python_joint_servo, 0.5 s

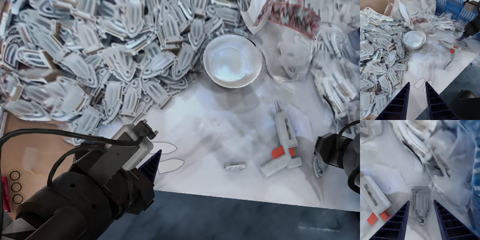R joints -20 -34 44 -111 -14 84 -25, 309 -170 29, 34 -6 -94, -19 -98 0, 46. L joints 36 71 -13 -138 26 12 74, 254 197 184, 62 -53 -57, -63 -78 3, 31. Camera 144 235 832, 23 -12 -97, 8 -99 14
right.servo_j([-0.344, -0.587, 0.773, -1.931, -0.244, 1.466, -0.429])
right.gripper.move(0.046)
left.servo_j([0.620, 1.245, -0.225, -2.416, 0.449, 0.206, 1.300])
left.gripper.move(0.031)

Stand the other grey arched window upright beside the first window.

right.servo_j([-0.348, -0.574, 0.783, -1.895, -0.235, 1.441, -0.432])
right.gripper.move(0.047)
left.gripper.move(0.030)
